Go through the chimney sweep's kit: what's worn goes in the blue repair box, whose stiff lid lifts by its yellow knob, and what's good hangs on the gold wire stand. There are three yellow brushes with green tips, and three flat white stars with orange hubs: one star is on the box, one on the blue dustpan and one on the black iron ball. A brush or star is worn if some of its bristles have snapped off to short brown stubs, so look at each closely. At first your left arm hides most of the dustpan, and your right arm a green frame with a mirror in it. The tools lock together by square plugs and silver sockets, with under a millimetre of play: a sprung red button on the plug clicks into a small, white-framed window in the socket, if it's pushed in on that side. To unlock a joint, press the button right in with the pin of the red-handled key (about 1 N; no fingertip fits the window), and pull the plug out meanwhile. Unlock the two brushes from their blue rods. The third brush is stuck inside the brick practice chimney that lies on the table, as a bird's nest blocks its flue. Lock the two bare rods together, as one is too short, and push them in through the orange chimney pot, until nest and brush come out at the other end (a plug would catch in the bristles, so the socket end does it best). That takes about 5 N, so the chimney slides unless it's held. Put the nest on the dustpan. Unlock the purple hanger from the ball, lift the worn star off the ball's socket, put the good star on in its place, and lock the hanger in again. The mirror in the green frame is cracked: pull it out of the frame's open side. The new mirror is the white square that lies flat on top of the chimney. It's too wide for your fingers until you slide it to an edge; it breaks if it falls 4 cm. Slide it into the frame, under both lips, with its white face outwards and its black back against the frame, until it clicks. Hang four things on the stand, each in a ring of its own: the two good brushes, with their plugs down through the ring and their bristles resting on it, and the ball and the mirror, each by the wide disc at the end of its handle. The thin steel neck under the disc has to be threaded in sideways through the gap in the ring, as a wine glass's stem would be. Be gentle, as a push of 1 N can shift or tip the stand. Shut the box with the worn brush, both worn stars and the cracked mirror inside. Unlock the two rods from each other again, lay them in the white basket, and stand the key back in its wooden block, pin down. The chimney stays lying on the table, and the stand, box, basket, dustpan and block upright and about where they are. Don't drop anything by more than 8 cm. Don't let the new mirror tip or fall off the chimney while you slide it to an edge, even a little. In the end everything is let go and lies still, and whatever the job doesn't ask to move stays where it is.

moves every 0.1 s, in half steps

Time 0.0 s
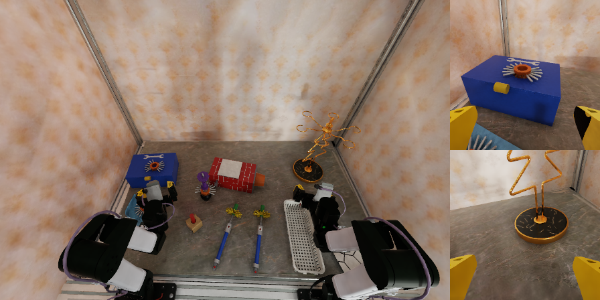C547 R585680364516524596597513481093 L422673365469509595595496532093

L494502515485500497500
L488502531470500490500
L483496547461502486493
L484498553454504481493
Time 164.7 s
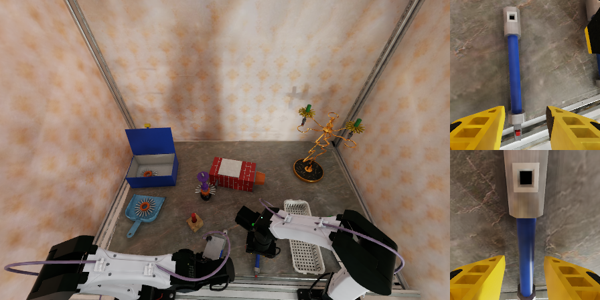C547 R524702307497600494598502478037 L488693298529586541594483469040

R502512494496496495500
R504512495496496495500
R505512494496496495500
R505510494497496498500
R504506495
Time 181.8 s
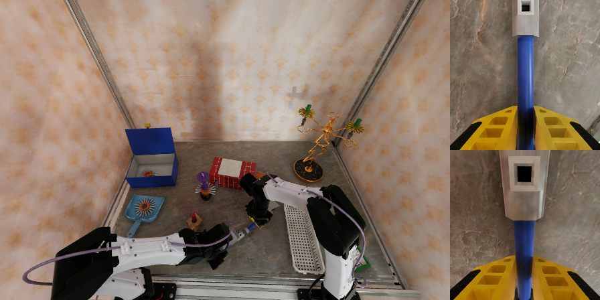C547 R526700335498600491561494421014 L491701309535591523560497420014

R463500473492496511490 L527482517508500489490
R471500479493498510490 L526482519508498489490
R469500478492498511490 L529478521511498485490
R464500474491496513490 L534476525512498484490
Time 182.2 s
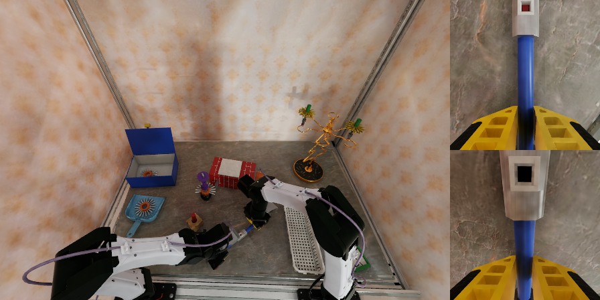C547 R524700333497599490561494421014 L491701309535591523560497420014

R464498474491496513490 L536474526512498484490
R463498473489494515490 L538472525513498482490
R463498473489494515490 L543468529514498481490
R463498473489494515490 L548466533515498479490
R463498473489494515490 L551462535518498476490
R463498473489494515490 L553462536518498476490
R463498473491494516490 L553462536518498476490
R463498473491494516490 L553462536518498476490
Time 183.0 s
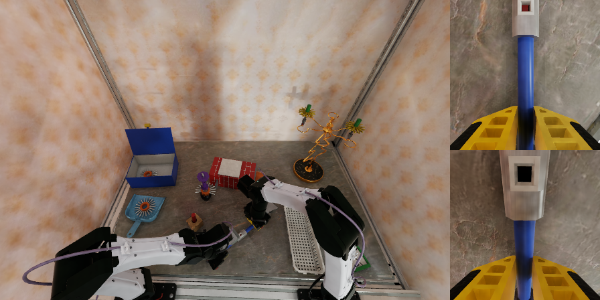C547 R524700333497599490560494421014 L491701309535591523560497420014

R463498473489494515490 L553462536518498476490
R462498475489492515490 L553462536518498476490
R462498475489492515490 L553462536518498476490
R462498475489492515490 L553462536518498476490
R462498475489492515490 L553462536518498476490
R462498475489492515490 L553462536518498476490
R473498483493494510490 L542470528513498482490
R481498489495494506490 L531478522512498487490
R488500493498496503490 L524482518510500490490
R488500493498496503490 L524482518510500490490
R492500497499496502490 L517488515508500493490
R497500500500496500490 L513490512506500495490
R499500504502496497490 L509494509505500496490
R502500507 L505496506504500498490
R507500510504498495490 L500500503502500501490
R509500511505498494490 L494502501500500503490
R511502513505498494490 L494504501
R509502511505498494490 L494504501
R509500511505498494490 L496504499
R509500511505498494490 L496504499
R509502511505498494490 L494504501
R509500511505498494490 L496504499
R509500511505498494490 L496504499
R509500511505498494490 L496502499
R509500511505498494490 L496502499
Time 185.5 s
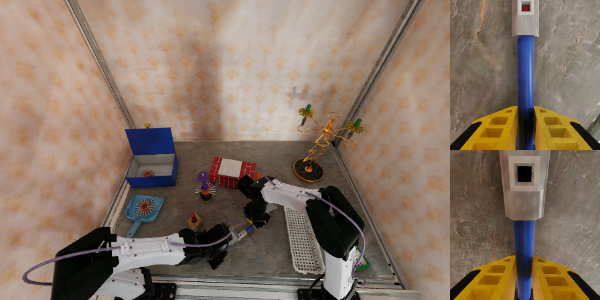C547 R524700333498600491561494421014 L491701309535591523560497420014

R509500509504498495490 L496502499
R507502508 L497502500
R508502506 L497502500
R508502506 L496502499
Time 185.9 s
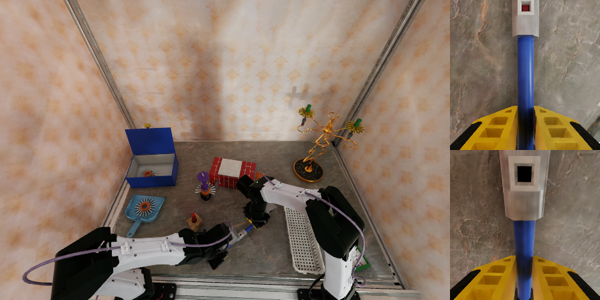C547 R523700334498600492562495422014 L491701309535591524560498420014

R508504503 L496502499
R508504503 L497502498
R508504503 L497502498
R506504502 L497502498
R506504502 L497502498
R507504500 L497502498
R507504500
R507504500
R507504500
R507504500
R506504502
R507504500
R506504502 L498502499499500502523
R507504500 L498502499499500502523
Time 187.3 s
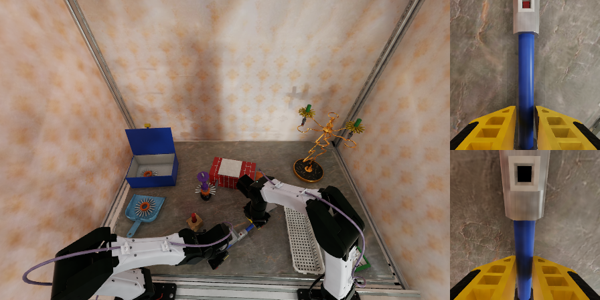C547 R526700335501600494561495421014 L490701309534591524560498420026

R503504500 L500502500500500500518
R479502487496500509490 L506498502
R472502484495498511490 L509496501
R473500486495500511490 L509498501
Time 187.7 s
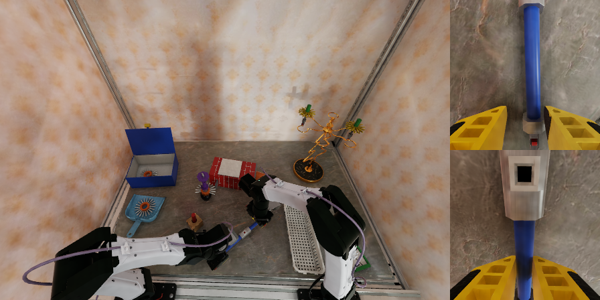C547 R528700336504600495561494421014 L489702309532592523561499420036

R473502486495500511490 L509466501
R478500489496500509490 L508436503
R483500493497500508490 L508408503
R490500497498502506490 L515414506
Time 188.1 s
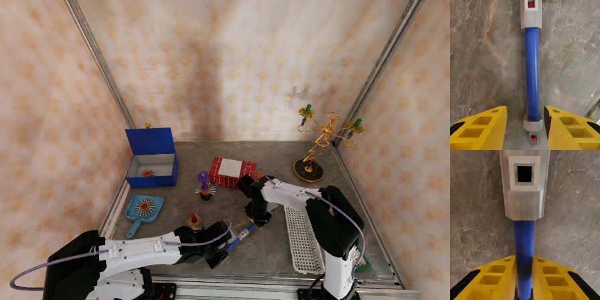C547 R526700335502600493562494422014 L490694309534591524561498420036

R494476501499498504490 L511420515498494496500
R496450502502496504490 L505428524494486498500
R498448503505480504490 L510436547492472494500
R499450504508466503490 L520446561488460489500
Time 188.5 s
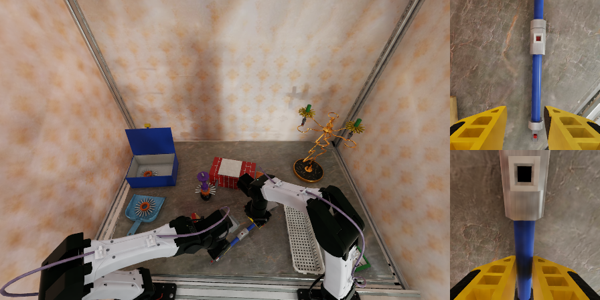C547 R525699335501600492564493423014 L491684315534590527567497426036

R520458517512454504490 L521466570485452487495
R541458532514448505490 L524480569481450486495
R557460547515444506490 L527478572480450483494
R572466557516444505490 L533472574483450480500
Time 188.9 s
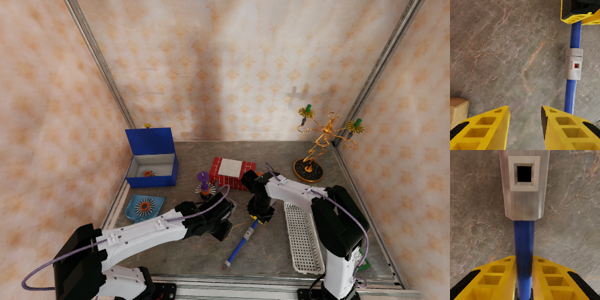C547 R529697338499600494579497439014 L493681327531590531583490446029

R575474557516442505490 L536470573484450478500
R570476556518440503490 L536474573482450477500
R551494542512452501490 L534476572481448479495
R532510534507464498490 L533476574481448479495
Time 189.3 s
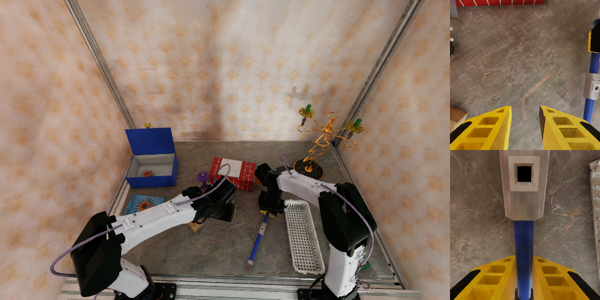C547 R539697344498600495590500457014 L496677339530589535593480470026

R517530520499476494490 L534476572481448479494
R512552514493484492490 L533478574481448479500
R508540516496490492490 L530480574481448479500
R505516521504492495490 L529482573481448479500
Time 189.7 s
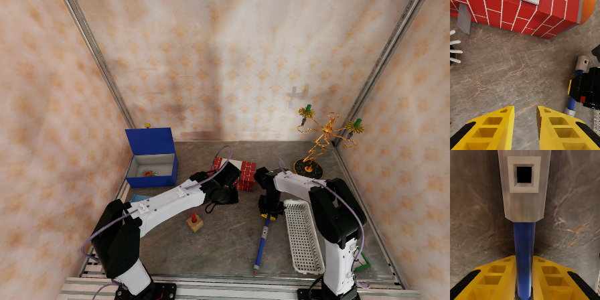C547 R540704343501599488593494464014 L500673351529588538596471496021

R504496525508494499490 L529484573481448479495
R504496525508494499490 L529484573480446480495
R505496524508496499490 L527486574480446480495
R505496524508496499490 L524488572480446480500
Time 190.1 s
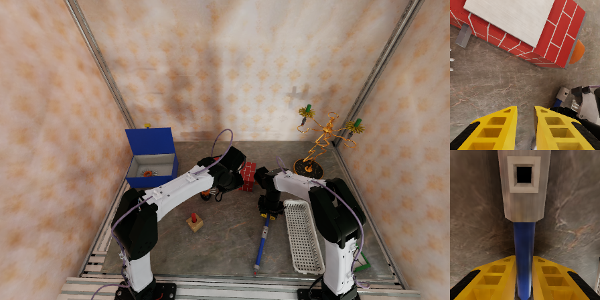C547 R540704343501599488594495465014 L504670364527588540590462522015

R505496521508498499490 L520490571479446482500
R506496519508498499490 L520492571479446482500
R507498515507500498490 L520494571479446482495
R506498509 L515498568477446483495
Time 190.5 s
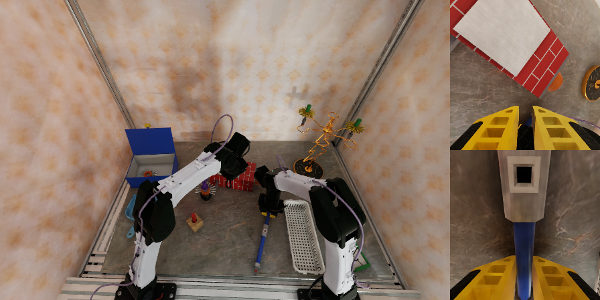C547 R541704345501600491594495466014 L509665377526587542577455546011

R502498504 L506504566476444485500
L498508563476444485500
L468528554477448488500
L441544544477452491500
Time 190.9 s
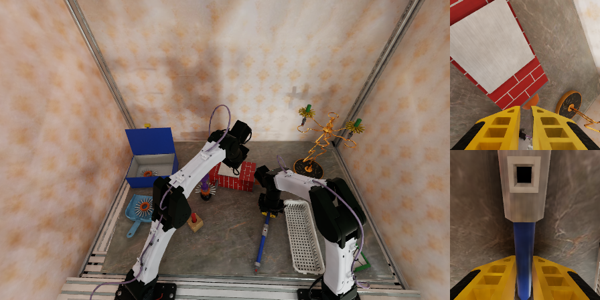C547 R541704346502600491594495466014 L509663388523587543558452566010

L428552534478458493500
L429554540480462490500
L435560539481466489500
L444558536482468487500
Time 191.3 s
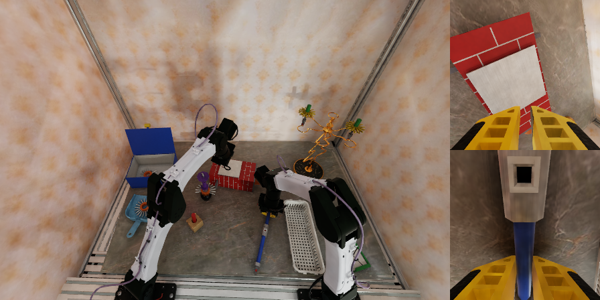C547 R541704346502600491594495466014 L495668395516590540542457580010

L469546529488478489500
L482538529492482487490
L488542526491484489490
L488544526491486489500
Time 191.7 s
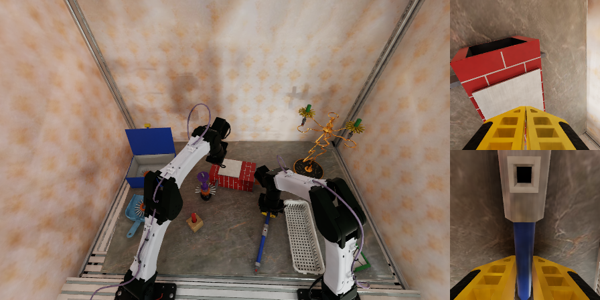C547 R541704346502600491594495466014 L489670398514591540532458585000

L484544528491486489500
L488538526493488490500
L493534522494490491500
L500534520494492491500
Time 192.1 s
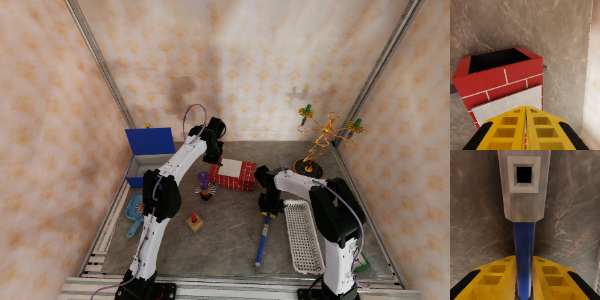C547 R541704346502600491594495466014 L485672400513591539526459587000

L500532520494492491500
L499532522494492491500
L499528522494494491500
L503522520497496490500
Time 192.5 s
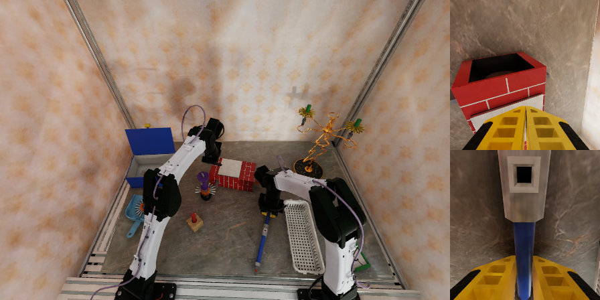C547 R541704346502600491594495466014 L483674401512592538523460589000

L508516516499498492500
L511514513499498492500
L512514511499500492500
L512514511499500492500
L512514511499500492500
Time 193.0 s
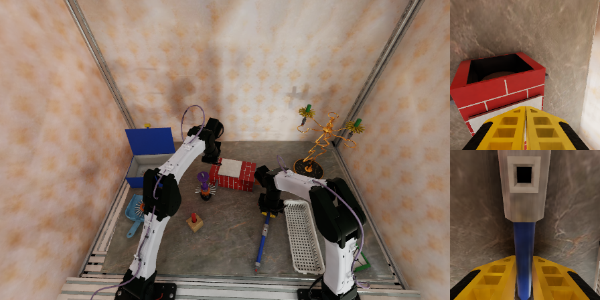C547 R541704346502600491594495466014 L483675402514592538522460589000

L509514511499500494500
L506512509
L504504508
L504494505
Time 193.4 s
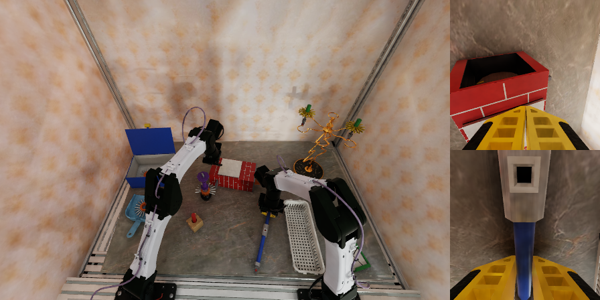C547 R541704346502600491594495466014 L484677403515592536521461590000

L502490504
L499494502
hold
hold
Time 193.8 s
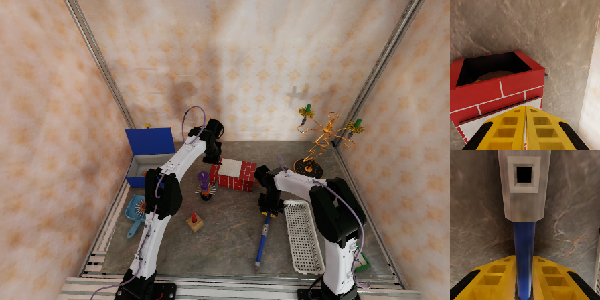C547 R541703346502600492594495466014 L484677403516592537521460589000

R500500500499500502527
R500500500499500502527
R497500498499498502520
R499500492
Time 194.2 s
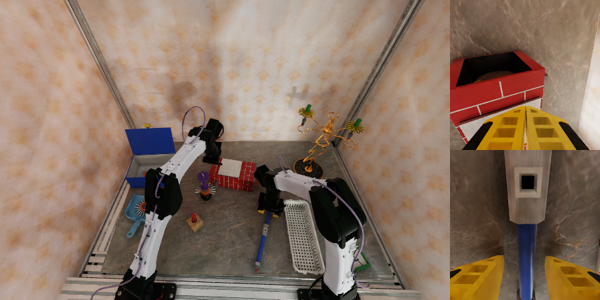C547 R541704347502600494594496466039 L484677403516592537520460589000

R500500490
R500500490
R498458486
R497416483
R486414458503500502500
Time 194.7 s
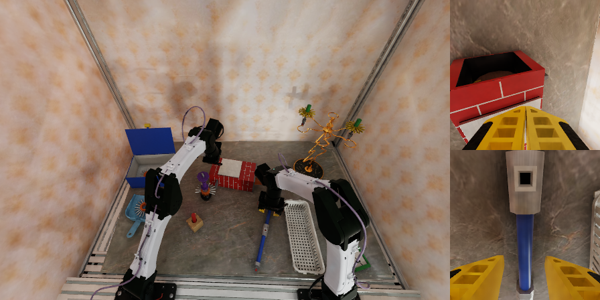C547 R541698347502600495594497466039 L484677403516592537520460589000

R477432434511498505500
R474466410510498503500
R473494401512500501500
R469504420518504503500
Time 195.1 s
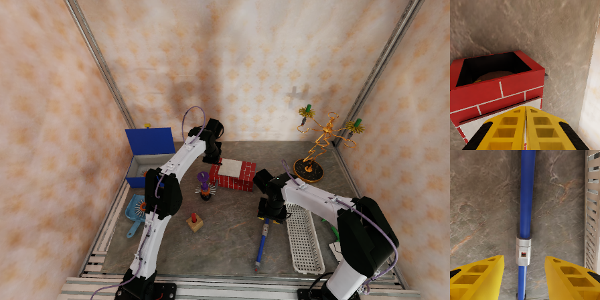C547 R537690332499600502595501470039 L484677403516592537520460589000

R467502429524506505500
R474498464521508505500
R473498466522508507500
R472500457524508508500
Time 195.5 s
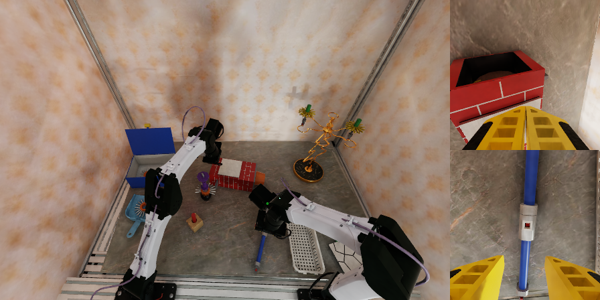C547 R533689322496599511595507471039 L484677403516592537520460589000

R469502438525506506500
R473498458521506505500
R473496466522510507500
R473500458522512507500
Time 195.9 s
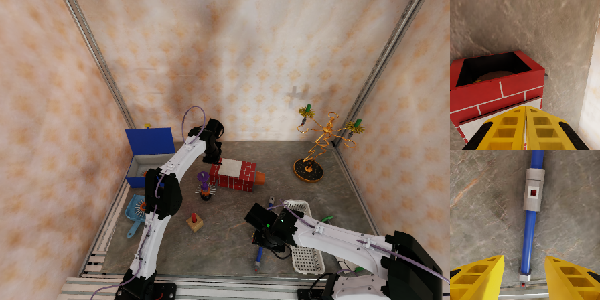C547 R529689311494598521596512474039 L484677403516592537520460589000

R470500436527508507500
R476498458521510505500
R479496467522514507500
R481498471521514505500
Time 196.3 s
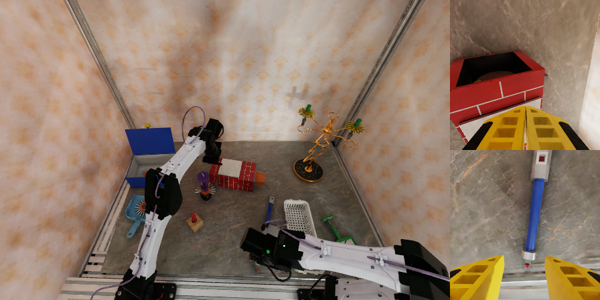C547 R525688301491595530596517476039 L484677403516592537520460589000

R479500460521510505500
R483498465520510507500
R489498477518512506500
R494500491515512503500
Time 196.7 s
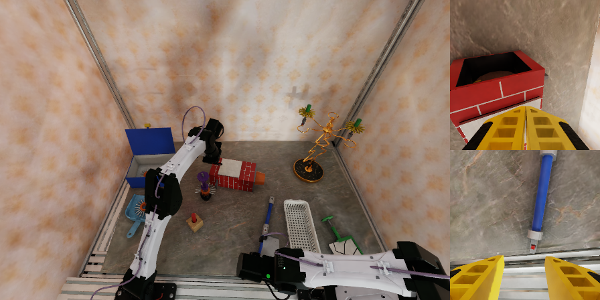C547 R522687294488592536595521478039 L484677403516592537520460589000

R499510502511512498500
R501518506510512493500
R502526504510510490500
R500530503508508489500
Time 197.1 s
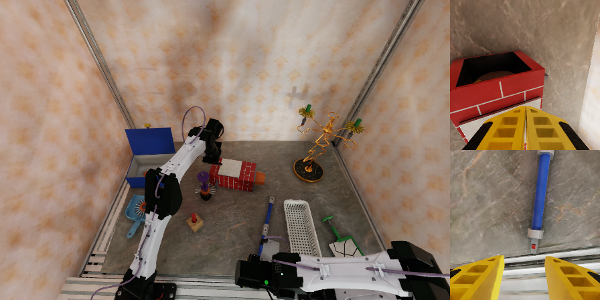C547 R521689293490591540595521475039 L484677403516592537520460589000

R500528503508508489500
R499526504508506489500
R498524503507506490500
R496518505508504493500
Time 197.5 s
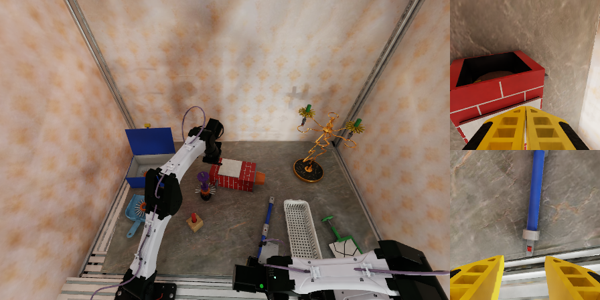C547 R522691293495591541595517473039 L484677403516592537520460589000

R495510506505504496500
R495508506505502496500
R496508505505502496500
R496508505505502496500
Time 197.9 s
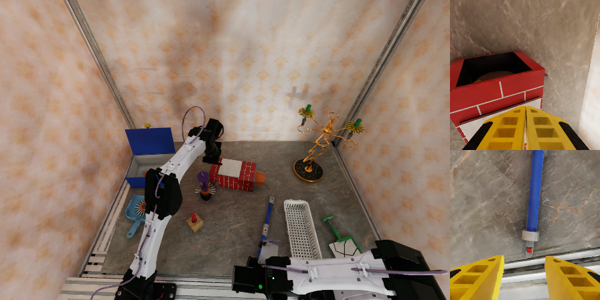C547 R522692293497591542595516473039 L484677403516592537520460589000

R496506505
R495502504
R496498502
R496498502
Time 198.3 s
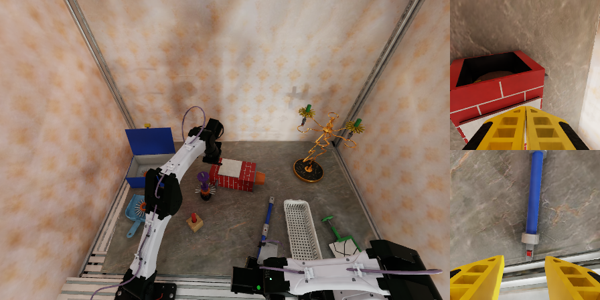C547 R522693293498590543595516472039 L484677403516592537520460589000

R497498500
R497498500
hold
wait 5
R504518508499502492500
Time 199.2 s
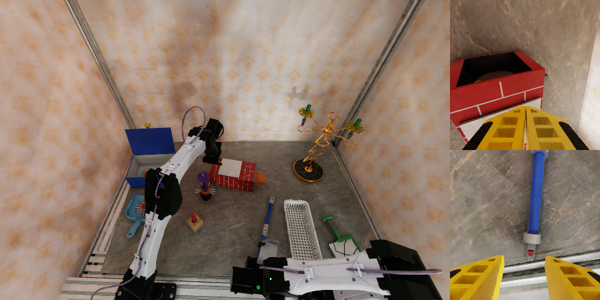C547 R521693294498590544595516472039 L484677403516592537520460589000

R508532513498506486500
R508540516497508483500
R509534519497508483500
R505520514499506492500
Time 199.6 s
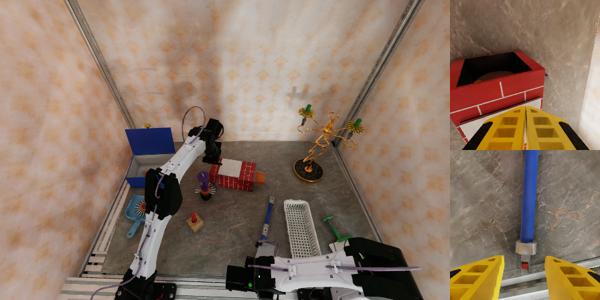C547 R522699295507590543595507469039 L484677403516592537520460589000

R503516512498504493500
R507516510498504493500
R509518511499504492500
R509518509497502490500
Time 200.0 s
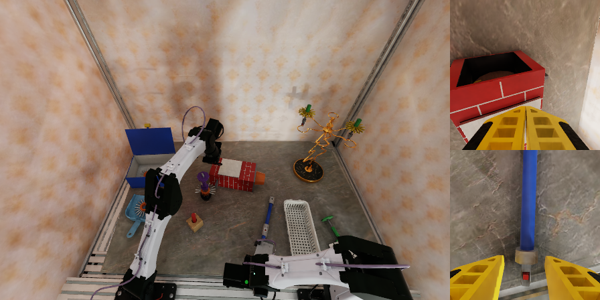C547 R522701297511590542594504467039 L484677403516592537520460589000

R507516510497502490500
R507516510497504490500
R509514509498502493500
R509508504
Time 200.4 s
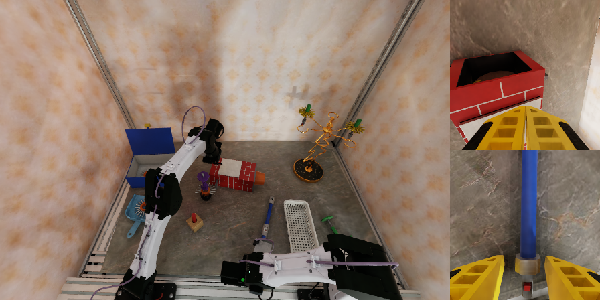C547 R522703298514590541594501465039 L484677403516592537520460589000

R508504503
R510504503
R510504503
R510504503
